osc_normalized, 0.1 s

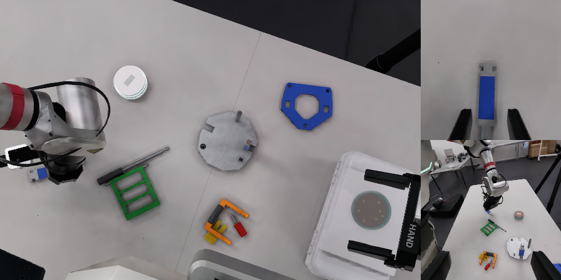R 242 -175 396, -7 94 -33, 99 2 -14, 88. L 166 360 46, -35 35 -87, 79 61 -7, 38. Camera 165 19 1067, 15 5 -99, 33 -94 0

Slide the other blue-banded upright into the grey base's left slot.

[0.000, 0.000, 0.000, 0.000, 0.000, 0.000, -1.00, -0.005, -0.020, -0.020, 0.088, 0.063, -0.015, 0.15]
